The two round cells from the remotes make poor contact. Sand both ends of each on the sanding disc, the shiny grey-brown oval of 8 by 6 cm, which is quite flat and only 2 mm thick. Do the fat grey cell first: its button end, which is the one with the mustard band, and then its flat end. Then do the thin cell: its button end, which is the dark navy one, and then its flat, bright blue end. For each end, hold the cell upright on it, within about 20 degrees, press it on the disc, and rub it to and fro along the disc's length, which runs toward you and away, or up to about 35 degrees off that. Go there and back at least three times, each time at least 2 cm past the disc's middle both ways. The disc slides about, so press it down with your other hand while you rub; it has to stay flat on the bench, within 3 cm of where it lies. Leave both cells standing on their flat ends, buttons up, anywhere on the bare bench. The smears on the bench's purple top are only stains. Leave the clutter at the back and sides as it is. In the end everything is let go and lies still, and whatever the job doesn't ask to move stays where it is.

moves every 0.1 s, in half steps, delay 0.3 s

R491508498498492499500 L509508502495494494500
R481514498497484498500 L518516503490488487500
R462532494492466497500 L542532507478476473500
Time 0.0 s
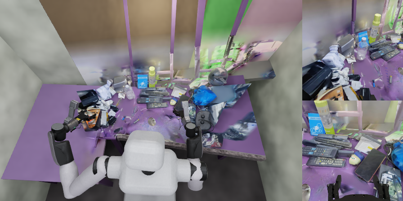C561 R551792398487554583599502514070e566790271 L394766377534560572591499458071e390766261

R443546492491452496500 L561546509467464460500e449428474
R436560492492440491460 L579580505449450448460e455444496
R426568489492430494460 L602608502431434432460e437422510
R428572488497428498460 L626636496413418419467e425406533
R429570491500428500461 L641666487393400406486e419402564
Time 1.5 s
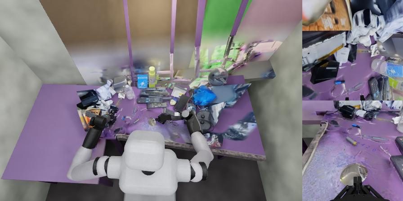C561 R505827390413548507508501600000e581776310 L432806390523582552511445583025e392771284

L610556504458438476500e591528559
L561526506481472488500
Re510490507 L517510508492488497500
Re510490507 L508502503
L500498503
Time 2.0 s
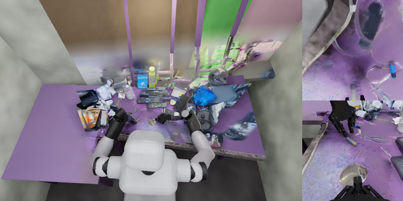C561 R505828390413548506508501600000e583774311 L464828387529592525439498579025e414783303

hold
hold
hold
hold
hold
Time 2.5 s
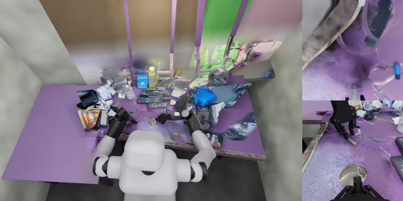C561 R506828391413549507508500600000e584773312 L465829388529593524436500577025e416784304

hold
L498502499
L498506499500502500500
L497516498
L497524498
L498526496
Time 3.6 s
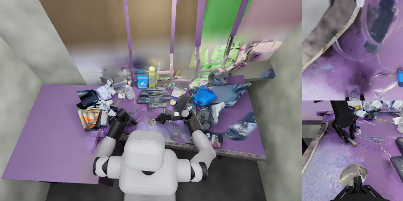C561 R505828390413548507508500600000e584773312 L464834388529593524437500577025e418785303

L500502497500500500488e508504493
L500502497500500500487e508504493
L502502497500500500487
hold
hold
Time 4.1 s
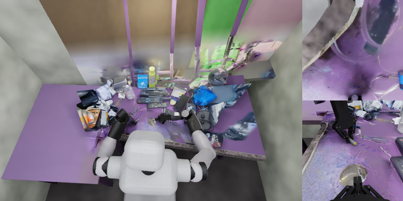C561 R505828390413548507508500600000e584773312 L464835388529593524437500578013e419785302

hold
hold
hold
hold
R494508501 L498496499
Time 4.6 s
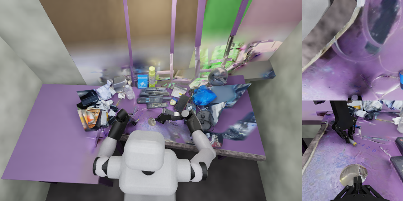C561 R505828390413548507508500600000e584773312 L465835388529593524437500578013e420785302

R488518499 L498492499
R484522498 L502488501503508500490
R484522498 L505482504508518499490
R491514498 L514480508518540499490
R496504499e506490509 L518484509526556499490
Re508488509 L520486510533568503490
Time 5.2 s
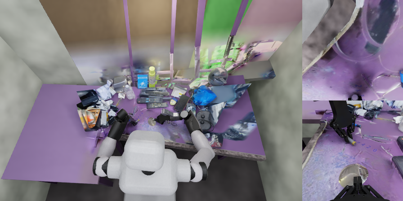C561 R504831390413548507508500600000e582774313 L465834388530592523441499581013e418785302

R504504498 L523484510540576503490
L526482509546578502490
L524484508548576504490e486496492
L524486508551572506490e490498490
L527486511553570503490
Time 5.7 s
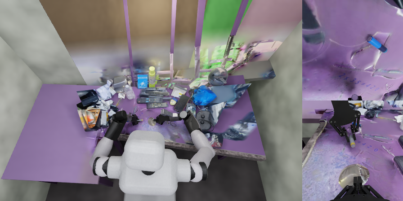C561 R503832390413548507508500600000e583773314 L472830390546585527496472596013e413783301

L525490507555568504490
Re506490509 L521492509558566506490
Re506490509 L524492508561564506490e486492502
R505500504 L524492511564562506490e492494504
R500498503 L528494506565558504490
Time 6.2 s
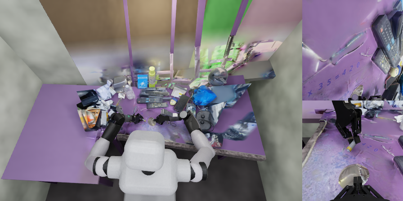C561 R502832390413548507508500600000e583773314 L480826392563572530552433552013e406780300

L526498505565556507490
L528498506572556507490
L530498507580556508490
L528500503583556510490
L525502504578548509490
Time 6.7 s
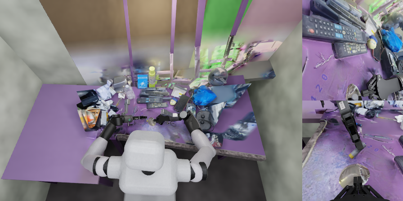C561 R503832390413548506507500600000e583772314 L487824394576556532564428475013e402777301

Re504490508 L523500510568538507490
Re506490509 L522502507561530506490
R503502500 L517498508543520503490e519512505
L510498503524512501490e517512501
L505496506511502498490
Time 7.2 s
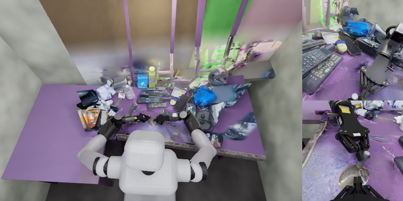C561 R502832390413548507508500600000e584771315 L494824396587539531542475413013e398772308

L502498504
L500496503
L499496504
L499496504
L500496503
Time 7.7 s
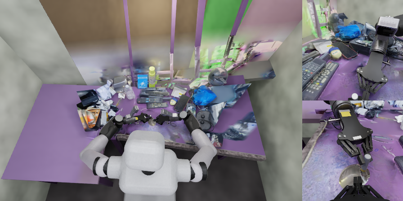C561 R502832390413548506507500600000e584770315 L497824396589535530536490407013e401774308

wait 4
R500504500 L499502502
R500508500 L499508502
R498514499 L499514502
R496516499 L500518500
R497516498 L501518498
R497516498 L502516497
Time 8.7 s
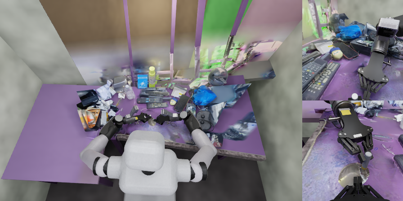C561 R503833390413548507508500600000e584770315 L496825397588535531536491407013e401774308

R498512496 L502510497
R500510497 L501510496
R501508496 L500512490
R501508496 L502512484
R501508496 L505512474
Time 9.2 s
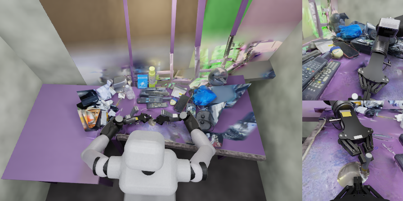C561 R503835391412547507507499600000e583771316 L496827397589534531536491407013e403775309

R501506496 L507512465
R501506496 L507514465
R501508496 L507514465
R501508496e502494507 L506514462
R501508496e502492507 L505516464
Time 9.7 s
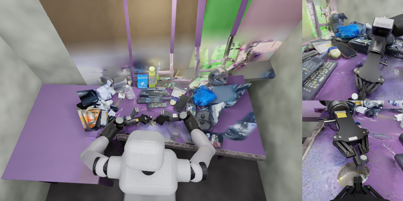C561 R503834391412548507508500600000e583771316 L498827394589534532536491407013e402775307

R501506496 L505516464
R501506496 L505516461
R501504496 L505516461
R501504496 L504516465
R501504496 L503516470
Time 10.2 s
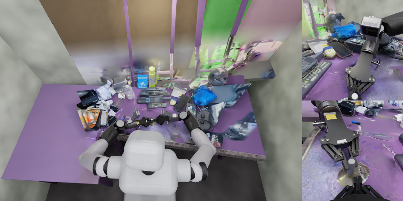C561 R502835391412548507508500600000e583770317 L500827388589533532537492407013e400775303

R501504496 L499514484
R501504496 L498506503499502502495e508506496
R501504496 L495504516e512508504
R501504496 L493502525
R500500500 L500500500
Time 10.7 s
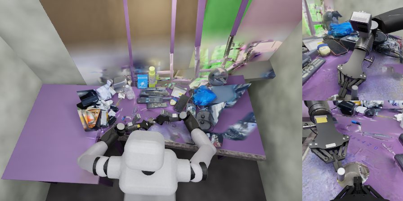C561 R502834391412548507508500600000e583770317 L500828383589535531536491407000e398775300

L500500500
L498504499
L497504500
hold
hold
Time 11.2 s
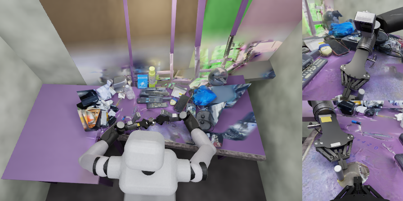C561 R502834391413548507508500600000e583770317 L500829385589535530535491407000e400776301

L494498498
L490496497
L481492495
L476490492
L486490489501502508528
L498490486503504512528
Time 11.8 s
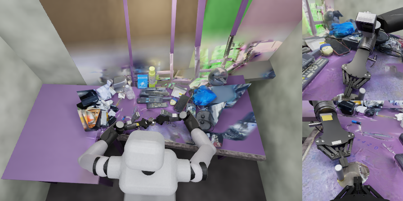C561 R502834391413548507508500600000e583770317 L498828385589535530535491407000e399775301

L509486484505506516520
L511488486505506519500
L511486488506504512500
L506490492502502507500
L501498496
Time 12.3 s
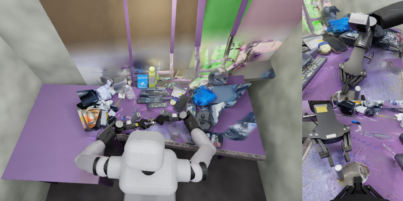C561 R502834391413548507508500600000e583770317 L497825382585543529534496406027e395772300

hold
hold
hold
L502504501
L506506502
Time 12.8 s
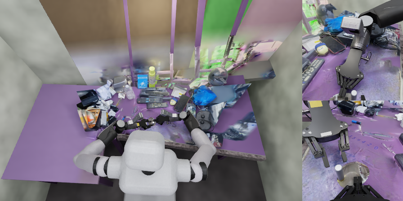C561 R502834391413548507508500600000e583770317 L498823381584546528532499405027e394771301

L516510505
L522514507
L522512507500500500494
L518512506500500500494
L511508506
L506504502
L502500501500500500478
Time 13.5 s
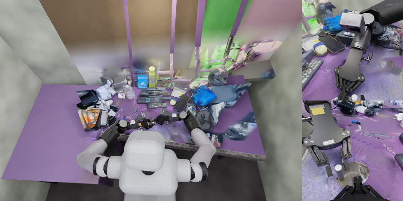C561 R502834391413548507508500600000e583770317 L502826382584547528532500405024e397773302

L503500500500500500478
L503500500500500500487
L503500500500500500487
L500500500500500500487
hold
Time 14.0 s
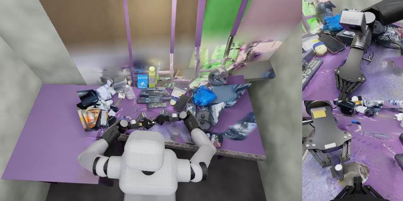C561 R502834391413548507508500600000e583770317 L503827383584547528532500405013e398774303

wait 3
L500496500
L500492500
L494484505
L483480512498500499490
L469476524498498496490
L457478533498496493490
L461488541496496492490
L472498547495496494490
L492508544495496494490
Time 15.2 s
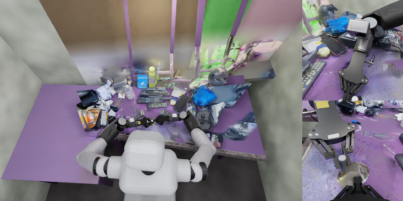C561 R502834391413548507508500600000e583770317 L500822386585545528533498406013e397773304

L507514538496496492490
L512514524496498495490
L509512514498500496490
L505504506
hold
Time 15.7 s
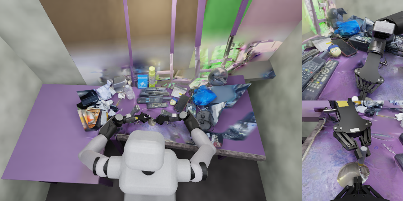C561 R502834391413548507508500600000e583770317 L496823395586541529535492407013e400773308

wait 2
L503500500
L500506500
L500512500
L500514500500498500490
L501514498
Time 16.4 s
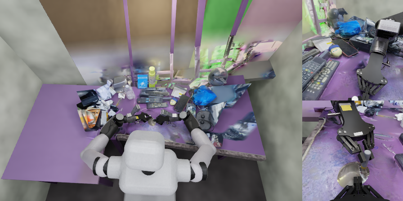C561 R502834391413548507508500600000e583770317 L497825397587540529535491407013e402774309

L498516499
L498516499
L498512496
L499514492
L499514484
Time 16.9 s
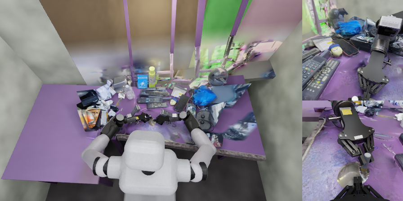C561 R502834391413548507508500600000e583770317 L497826397587539530536491407013e403775309

L502514474
L504516465
L504516465
L505516464
L505516461
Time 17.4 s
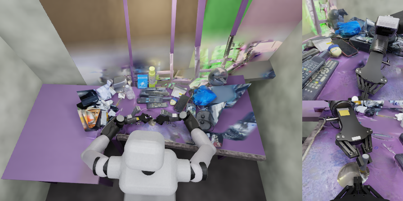C561 R502835391413548507508500600000e583770317 L498826395587538531536492407013e402775308

L505516464
L505516464
L505516461
L503516462
L503520467
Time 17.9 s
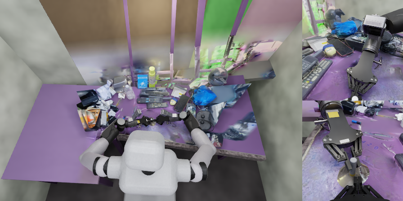C561 R502835391413548507508500600000e583770317 L500826389587538531536492407013e400775304

L503522470
L499518482
R500500500 L494514491e503504492
L491512506e507506500
L487514518
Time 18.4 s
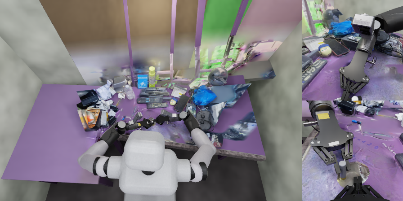C561 R503835391413548507508500600000e583770317 L502827384587538531536492407013e399776301

L485514526
L481512531
L481512531
R499498502 L481512531
L481516531
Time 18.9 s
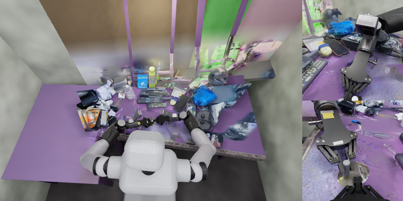C561 R503835391413548507508500600000e583770317 L501827387588538529535491407013e401776302

L483516532
Re508492503 L481516531
Re508492503 L483514525
L483516522
L487516508
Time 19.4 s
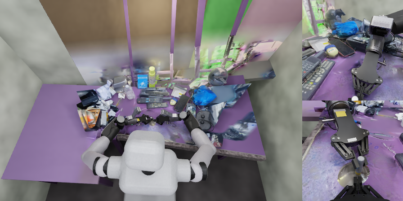C561 R502835391413548507508500600000e583770317 L499827394588538529535491407013e403776307

L491518496
L495518481
R500500500 L497518470
L501518463
L505518461
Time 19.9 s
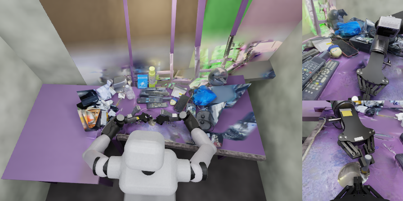C561 R502835391413548506507500600000e584769318 L498827397588538530536491407013e404776308

R500502500 L506518459
L503518460
L503518460
L503518460e497508470
L506518459e499508472
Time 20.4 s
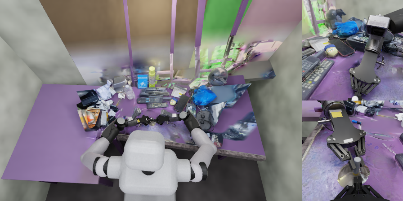C561 R502835391413548507507500600000e584769318 L500827391587538531536492407013e402776304

L505518464494500501490
L503518467
L497514480
L495510494496502505490
L491510508
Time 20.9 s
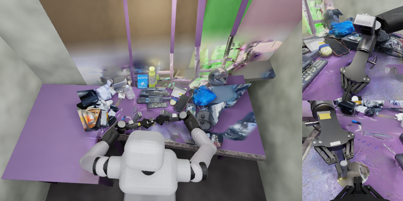C561 R502835391413548507508500600000e584769318 L501827385587538531536492407013e401777299

L487512520
R500500500 L484512528
L483510529
L484510531
L484514531
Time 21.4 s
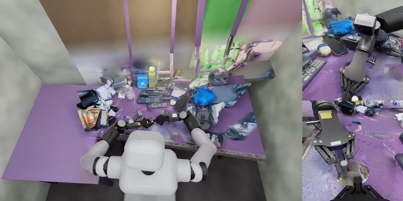C561 R503835391413548507508500600000e584769318 L501827386588538529535491407013e401777301

L484514531
L481512531
L481512531
L483512525
L486512522
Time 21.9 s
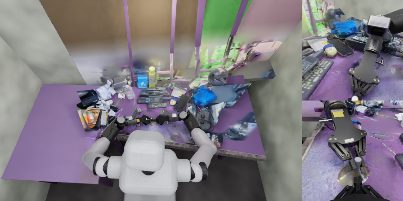C561 R503835391413548507508500600000e584769318 L499827393588538529535491407013e404777305

L490514507
L494516495
L497516480
L500514470
L502516464
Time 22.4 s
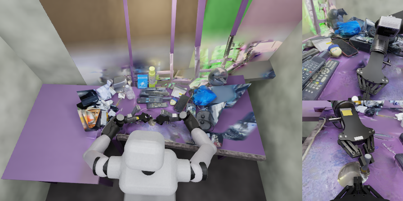C561 R503835391413548507508500600000e584769318 L498827397588538529535491407013e405777308

L503516462e496508472
L505516461e497508470
L506514462
L506516462
L503516462
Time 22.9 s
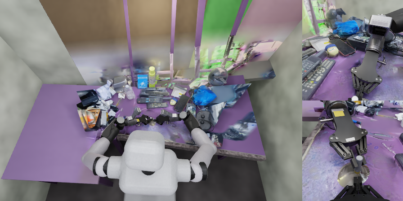C561 R503835391413548507508500600000e584769318 L499827392587539530536492407013e403777304

L503516462
L504516465
L503516470
L498514483
L494510495
